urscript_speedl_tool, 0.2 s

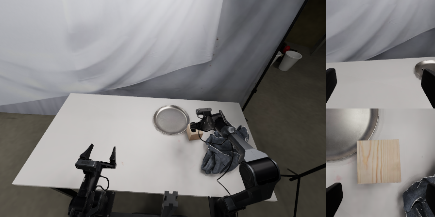R 247 735 484, -3 91 40, 100 -1 10, 99. L -259 662 310, 9 -1 100, 99 6 -9, 100. Camera 894, 2 76 65, 100 -3 0

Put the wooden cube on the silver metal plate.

speedl(in_tool([0.000, -0.020, 0.019, 0.04, 0.02, -0.04]), a=5) # right
rq_move(1) # right
speedl(in_tool([0.000, 0.000, 0.000, 0.00, 0.00, 0.00]), a=5) # left
rq_move(0) # left
